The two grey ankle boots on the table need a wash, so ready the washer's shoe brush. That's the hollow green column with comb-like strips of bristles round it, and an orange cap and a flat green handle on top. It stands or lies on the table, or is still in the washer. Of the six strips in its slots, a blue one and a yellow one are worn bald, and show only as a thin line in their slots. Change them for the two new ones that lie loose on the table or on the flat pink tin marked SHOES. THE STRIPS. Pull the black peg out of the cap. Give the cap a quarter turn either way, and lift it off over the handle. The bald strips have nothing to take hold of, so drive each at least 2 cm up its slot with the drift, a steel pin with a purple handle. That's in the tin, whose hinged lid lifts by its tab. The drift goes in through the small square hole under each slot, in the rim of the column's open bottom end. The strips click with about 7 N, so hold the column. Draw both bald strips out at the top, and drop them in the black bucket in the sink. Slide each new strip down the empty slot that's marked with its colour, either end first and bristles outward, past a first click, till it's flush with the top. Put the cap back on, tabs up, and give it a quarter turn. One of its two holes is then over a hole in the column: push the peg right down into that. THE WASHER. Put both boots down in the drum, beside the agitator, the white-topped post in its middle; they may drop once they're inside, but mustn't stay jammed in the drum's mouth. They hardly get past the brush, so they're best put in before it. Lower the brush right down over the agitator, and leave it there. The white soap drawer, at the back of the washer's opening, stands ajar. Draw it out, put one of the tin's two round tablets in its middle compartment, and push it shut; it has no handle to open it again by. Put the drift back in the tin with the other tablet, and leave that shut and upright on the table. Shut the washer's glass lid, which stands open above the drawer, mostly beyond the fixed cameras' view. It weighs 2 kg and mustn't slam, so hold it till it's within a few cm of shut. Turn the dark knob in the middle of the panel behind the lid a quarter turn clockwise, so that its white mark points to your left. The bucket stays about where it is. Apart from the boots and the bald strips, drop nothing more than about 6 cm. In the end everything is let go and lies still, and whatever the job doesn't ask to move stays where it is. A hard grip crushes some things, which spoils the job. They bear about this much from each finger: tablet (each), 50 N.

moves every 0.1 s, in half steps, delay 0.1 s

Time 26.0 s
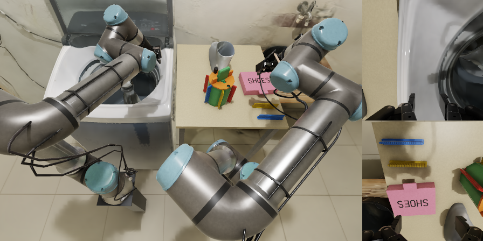C559 R593636390501588548400500503088 L475659433535590527406534508044

L709418488518606520500
L711424487519606521500
L715432486519608521500
L715438486519610521500
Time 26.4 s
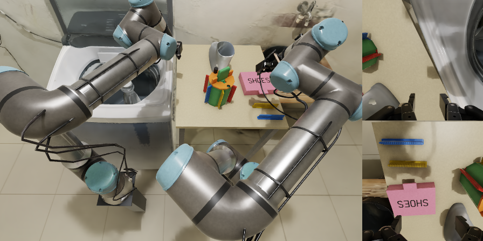C559 R593636390501588548400500503088 L500649432537591517417524550044

L717446485519610521500
L717450485519610521500
L711456487519608521500
L705460487518604520500
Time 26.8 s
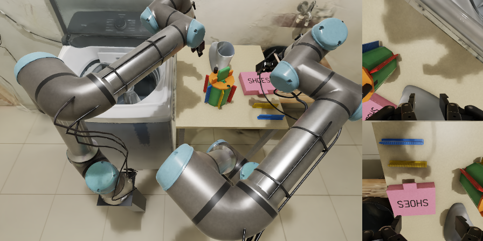C559 R593636390501588548400500503088 L526642430534594508447512584044

L678466489516592518500
L655472489513580515500
L619478492510562512500
L588484493507546508500
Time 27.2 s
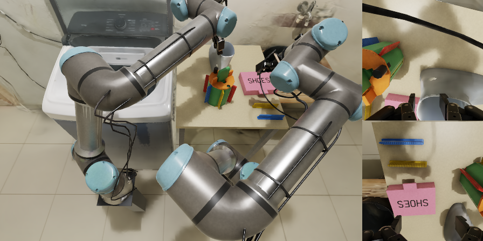C559 R593636390501588548400500503088 L548638429529596502483503598044

L557490496506530505500
L532494497503518503500
L516496499502508501500
L508496500
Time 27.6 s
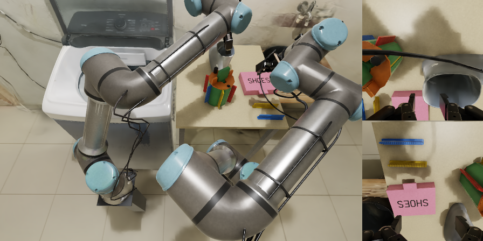C559 R593636390501588548400500503088 L557637429526596500498500600044

L504496499
hold
hold
hold
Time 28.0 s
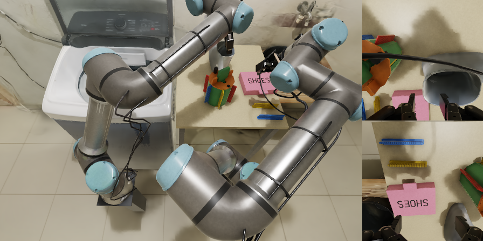C559 R593636390501588548400500503088 L557636429526597500499500600044

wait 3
L501514502
L501528504500502500500
L501548504
L501560504
L499568504
L499572502
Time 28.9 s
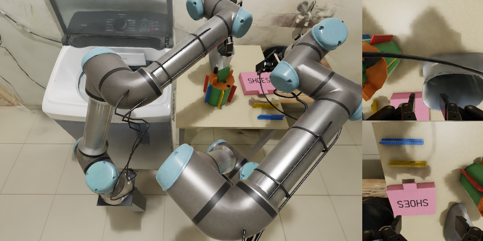C559 R593636390501588548400500503088 L558641429526597500499500600044

L498562501
L498552501
L498536501
L498522501
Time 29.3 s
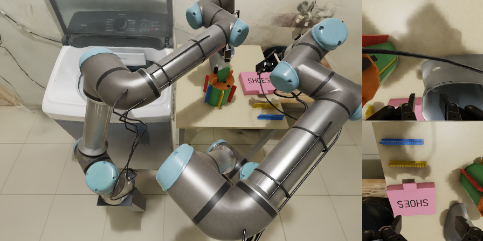C559 R593636390501588548400500503088 L558649429526597500500500600044

L498512501500502500460
L498504501500502500460
L498502501500500500460
L500500500
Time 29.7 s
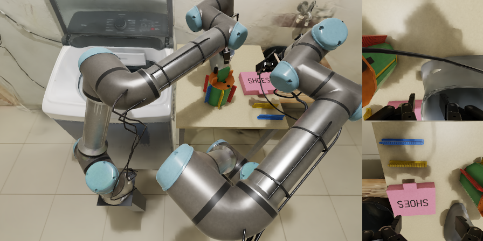C559 R593636390501588548400500503088 L558651429526597500500500600039

L500500500500500500466
L500498500500500500482
L498500501500500500483
L498500501500500500483
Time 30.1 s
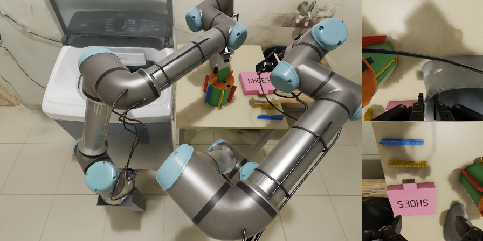C559 R593636390501588548400500503088 L558651429526597500500500600016

L498482501500500500483
L500464500
L492420500
L486384502
L446362508
L408348513500500500486
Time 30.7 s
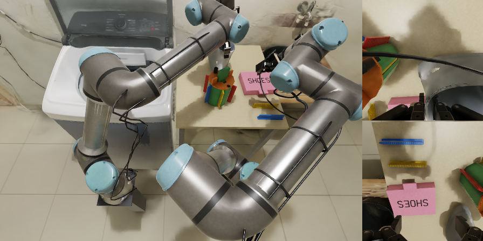C559 R593636390501588548400500503088 L557643429526597500500500600014

L371344515500500500486
L345342513500498500486
L336338495499494498490
L331338477498490499490
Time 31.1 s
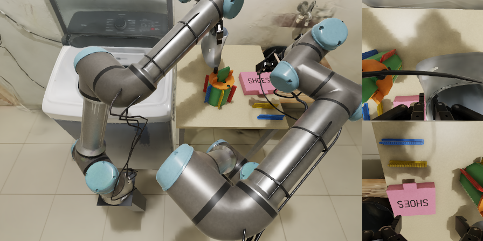C559 R593636390501588548400500503088 L543626431525597500499500600014

L336340449496482499490
L342342426494476500490
L345346408492472500490
L346348398492468500490
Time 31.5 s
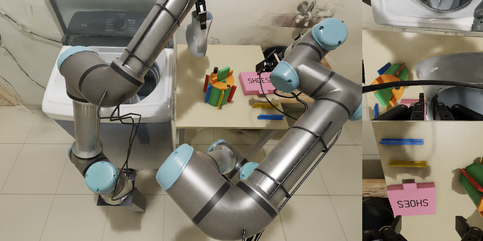C559 R593636390501588548400500503088 L523607427525597500493502600014

L336362399489464499490
L325374404489460499490
L308398417487456500490
L296420431487452500490
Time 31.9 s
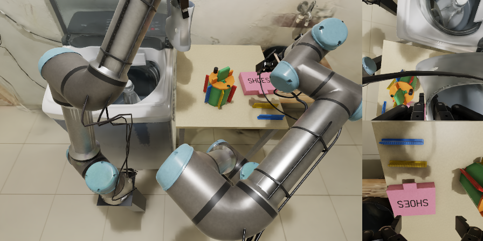C559 R593636390501588548400500503088 L503590415525597499478506597014

L283450450488450502490
L277474466486448502490
L275508488486448502490
L278534504485450500490
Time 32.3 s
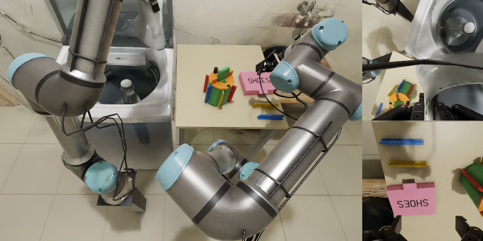C559 R593636390501588548400500503088 L477583409524597499459511590014

L288568525487452500490
L302594542487456500490
L318618561490460501490
L331636571490464501490
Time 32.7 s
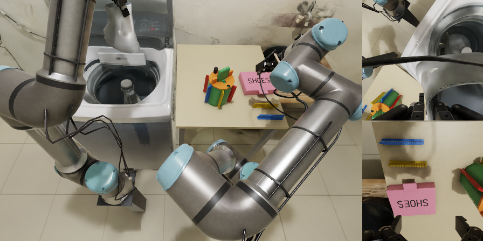C559 R593636390501588548400500503088 L451590411524597498441516579014

L343650576489468499490
L352660578486474496490
L367666571483482491490
L380672565479490485490
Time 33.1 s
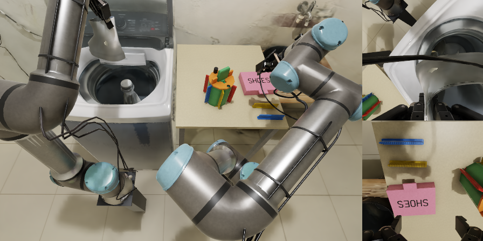C559 R593636390501588548400500503088 L432607420524597497431520569014

L397676554473500479490
L411676545471508473490
L423678535467516468490
L432680531464522465490
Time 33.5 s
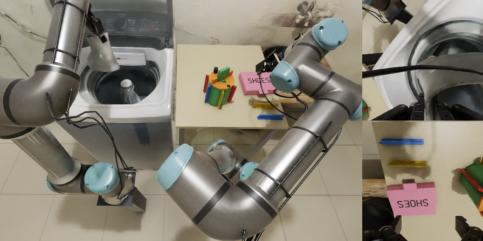C559 R593636390501588548400500503088 L419628427532594487432532566014

L442682523467524466490
L449682519470522469490
L462678511479518477490
L473672506487514483490
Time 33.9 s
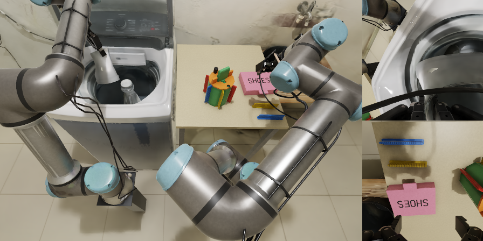C559 R593636390501588548400500503088 L411649430542586471443550566014

L484670501495508491490
L491666497501504498490
L496666493505502503490
L500666492507502504490
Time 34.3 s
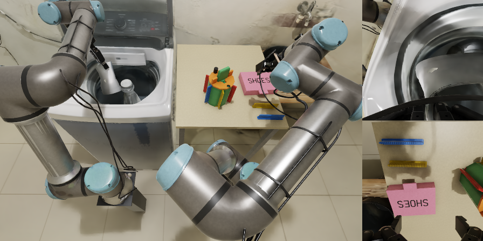C559 R593636390501588548400500503088 L408670430544583466448555566014

L499664490508500506490
L502662491511500507490
L502654491509500508490
L502644491509500508490
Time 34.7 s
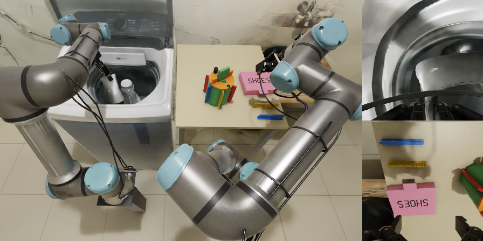C559 R593636390501588548400500503088 L408690429542585468447552568014

L502616493508500506490
L503592495505500503490
L503562497
L504538499
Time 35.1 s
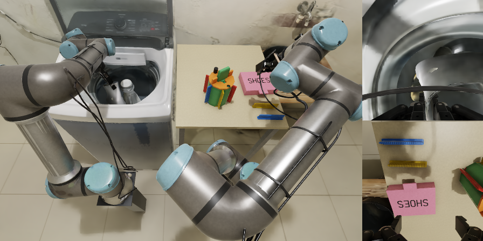C559 R593636390501588548400500503088 L408705428540587471446548569014

L502522501502500499540
L502512501500500500540
L502506501500500500540
L502504501500500500540
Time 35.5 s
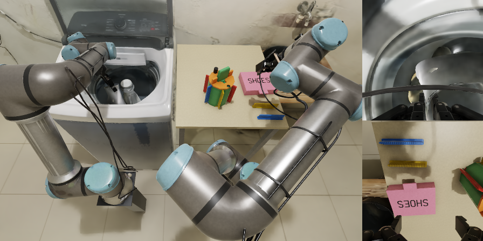C559 R593636390501588548400500503088 L408708428540587472446547570017

L502502501500500500535
L502500499500500500519
hold
hold
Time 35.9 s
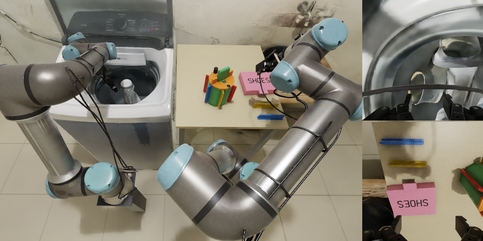C559 R593636390501588548400500503088 L408709428540587472446547570054

hold
hold
R502506499501506504460 L500484500
R504510499500512508460 L498468501
R510524497504528520460 L498432501
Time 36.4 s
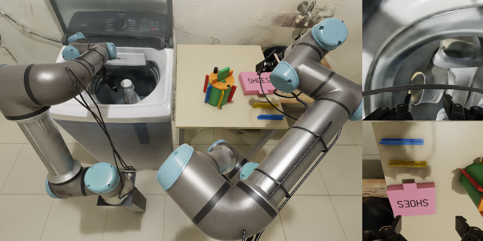C559 R593636390501588548400500503088 L408708428540587471446548569055

R516536497505540530490 L499398502
R524556495508564548463 L502360512505506503500
R532574495512582561478 L502330522510510505500
R538588493513598573489 L511332564530528516476
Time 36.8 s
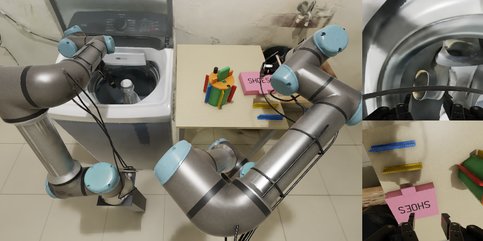C559 R594640390499587549403488519047 L408698428540587472446547570055

R541596492516608581489 L520340601547544526476
R543600491515614585500 L527370640565562535476
R546602493515616585500 L533398667575574542490
R544594493514608581500 L537420679580576545485
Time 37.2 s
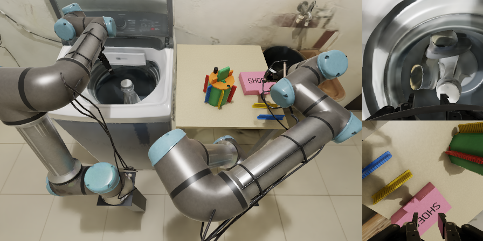C559 R599652389494583556428458555036 L410680439528594481455530584038

R540588494514600575500 L537434681580576545500
R532570495511582559500 L535444661572568539500
R525556494510564547500 L532452641563560536500
R520542496506548534500 L524464608548546527500
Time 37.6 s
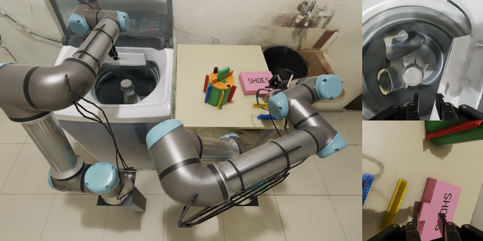C559 R604662388494577563473438574036 L414672460508599508482494598031

R513530496506534525500 L518474580537534520500
R510520497503522516500 L511482551525522513500
R506512498503514510500 L505488532515512508500
R502506499502508506500 L503492516507506504500
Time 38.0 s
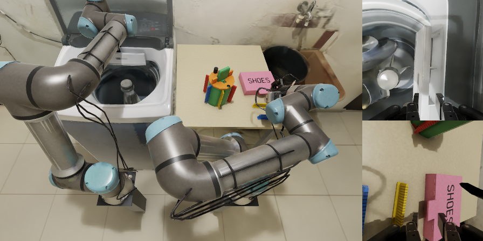C559 R606666388496575566493434575036 L417668470501597524499476597031

L500496508
L499498504
hold
hold
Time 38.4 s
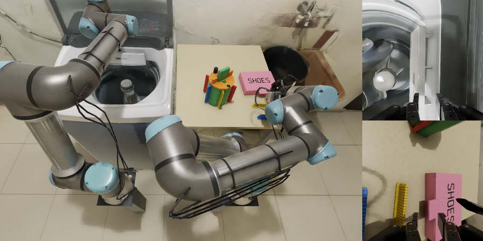C559 R606667388496575566496434575036 L417668472501597526501474597031

hold
L501514502
L502530499
L502546499
L501560498
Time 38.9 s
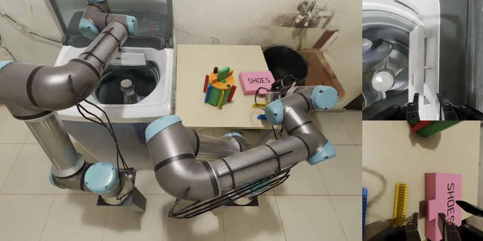C559 R606667388496575566496434575036 L417668472501596526502474596031

L501562498
L501560498
L500552485
L501544475
